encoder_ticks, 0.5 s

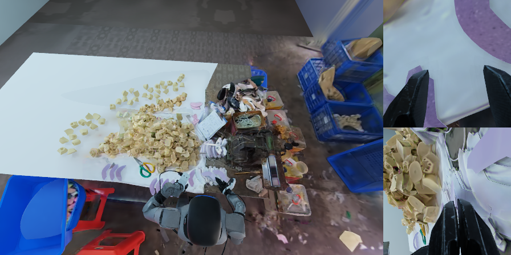R joints 12 -9 -11 -4 79 49 7, 232 -108 49, 74 55 -37, -23 -31 -92, 1. L joints -9 45 -23 -34 -81 71 47, 189 112 29, 37 -19 -91, -45 -89 0, 42. Camera 56 53 1109, 46 3 -89, 8 -100 0
2189,1943,1922,1998,2951,2604,2130,1,1949,2558,1786,1664,1123,2857,2583,42

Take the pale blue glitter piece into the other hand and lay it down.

2189,1942,1922,2001,2951,2604,2136,32,1882,2496,1769,1729,1088,2878,2649,49
